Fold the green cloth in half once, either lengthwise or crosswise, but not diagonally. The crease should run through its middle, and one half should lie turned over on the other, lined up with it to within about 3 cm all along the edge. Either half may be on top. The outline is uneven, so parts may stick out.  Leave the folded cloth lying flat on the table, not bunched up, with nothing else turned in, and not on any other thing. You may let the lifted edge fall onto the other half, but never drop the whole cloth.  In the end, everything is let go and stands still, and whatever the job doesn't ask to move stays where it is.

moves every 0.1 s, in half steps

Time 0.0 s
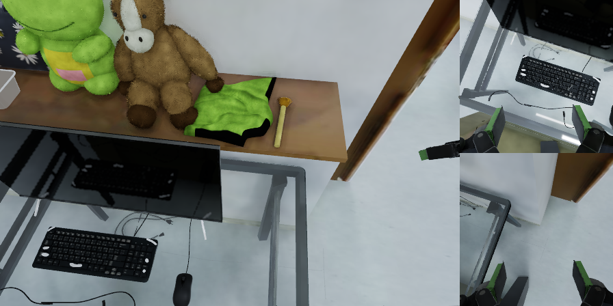C555 R623642349486587547597503524088e604589202 L370641291489588547597500523088e421597150

R484480502500504500460
R468460505500508500460
R438430510500512500460
R414404512500516500460
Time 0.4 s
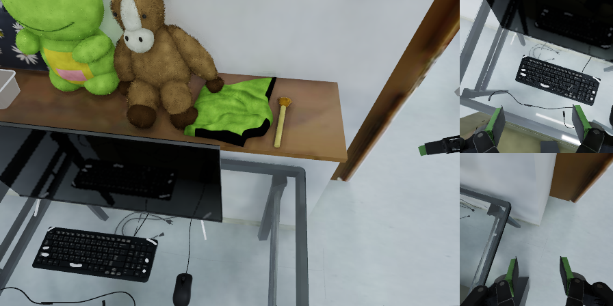C555 R618637351489588547598501521053e603588202 L370641291489588547597500523088e421597150

R392396514499518502473
R379398513499520502484
R383414513499518504492
R392430512499514504500
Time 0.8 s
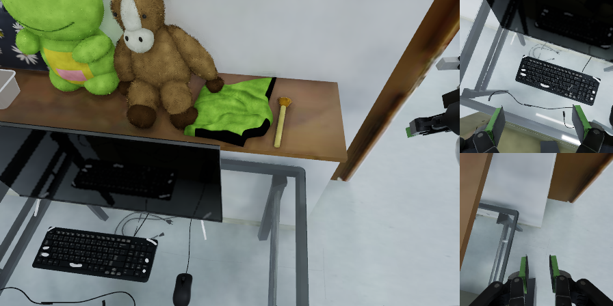C555 R602624352495588548599499512031e599587203 L370641291489588547597500523088e421597150

R404444514498512506500
R407452518498512506500
R405456519498512506500
R404458521496512505500
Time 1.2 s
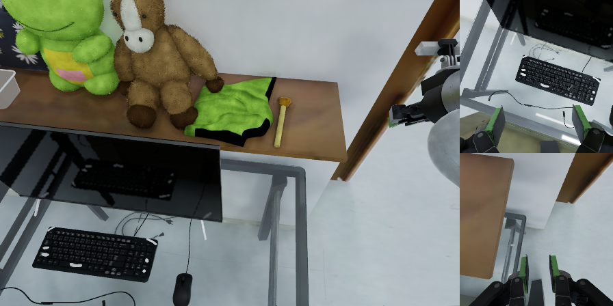C555 R590618354498587549600499507031e596586205 L370641291489588547597500523088e421597150

R400460519496512505500
R398460520496512505500
R400462521495512507500
R398466520495512507500
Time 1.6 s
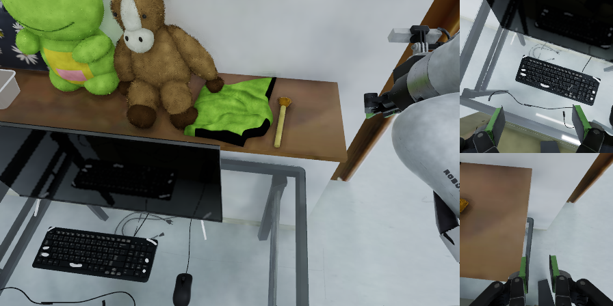C555 R576613356501587549600498501031e593583208 L370641291489588547597500523088e421597150

R398468520495512507500
R400470521496512505500
R398472520496512505500
R398474520496512505500
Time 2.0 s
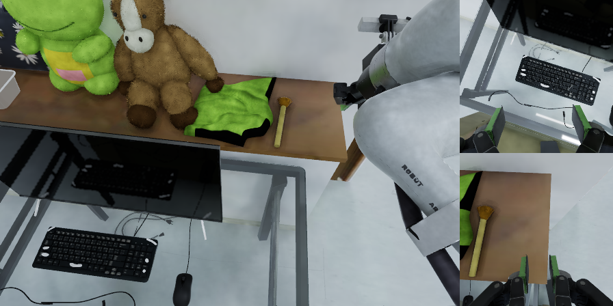C555 R561610358503587549600499496031e590580213 L370641291489588547597500523088e421597150

R402476520496512505500
R404480521496514505500
R403482522497514503500
R405484523497514503500
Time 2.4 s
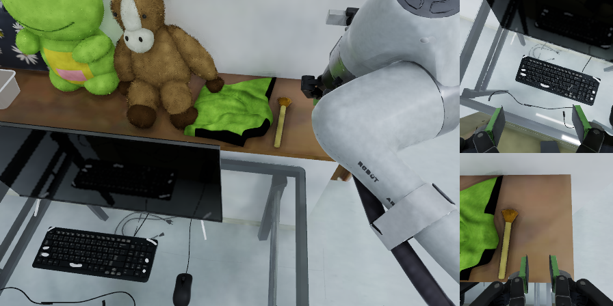C555 R546609360504588548600500491031e587578219 L370641291489588547597500523088e421597150

R407488524497514501500
R416490523497514501500
R427492521498514499500
R443490521498512499500
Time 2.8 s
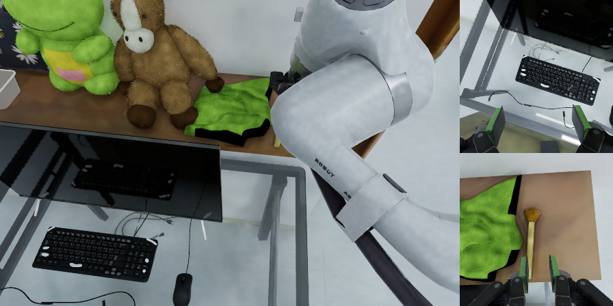C555 R533609362505588547599501487031e583576226 L370641291489588547597500523088e421597150

R463490518499510497500
R472488517499510497500
R477490515499510497500
R478490513501508498500
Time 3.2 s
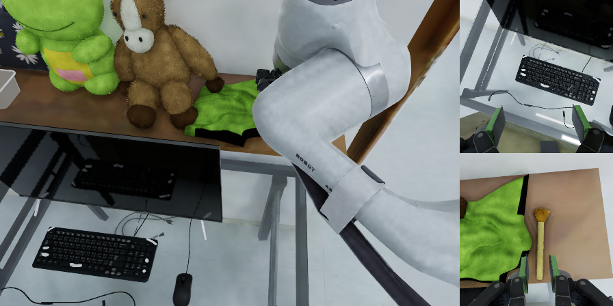C555 R528609363507588546599501484031e581574230 L370641291489588547597500523088e421597150

R478490513501508498500
R480490512501508498500
R483490511501508498500
R483490511501508498500
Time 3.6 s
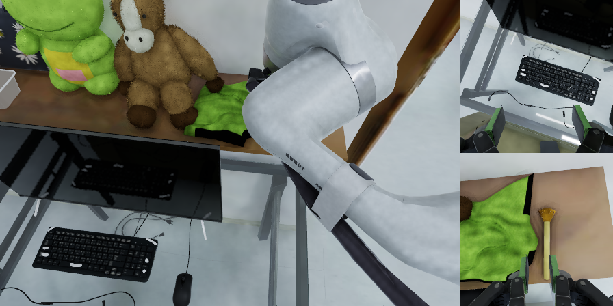C555 R525610363507589546599501483031e581574232 L370641291489588547597500523088e421597150

R487490510501506498500
R492490510501506498500
R498490510501506498500
R501488509501506496500
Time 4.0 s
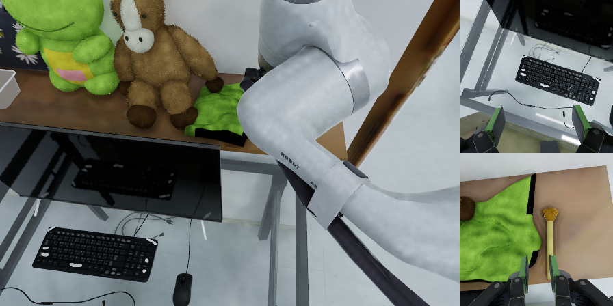C555 R523610364507589546598501482031e580574233 L370641291489588547597500523088e421597150

R502488507
R502488507
R500492506
R500494504
